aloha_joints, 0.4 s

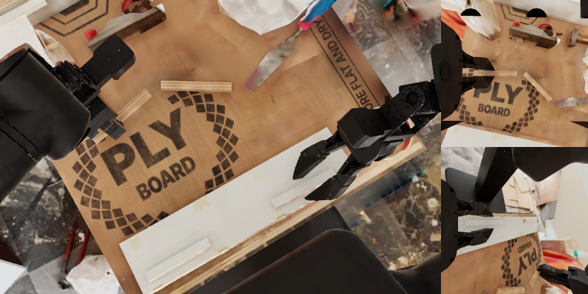R joints -3 -103 51 -139 -44 2 31, 177 -162 57, -10 70 -70, 98 -5 -20, 36. L joints -93 29 -101 -95 56 71 -32, 452 77 38, 1 -9 -100, -98 -20 1, 15. Camera 169 19 1006, 15 -9 -99, -51 -86 0
[-1.615, 0.505, -1.760, -1.666, 0.980, 1.237, -0.557, 0.14, -0.060, -1.793, 0.883, -2.426, -0.776, 0.035, 0.539, 0.33]

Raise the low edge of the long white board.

[-1.769, 0.529, -1.945, -1.754, 0.768, 0.981, -0.816, 0.00, -0.054, -1.785, 0.886, -2.419, -0.768, 0.033, 0.537, 0.16]
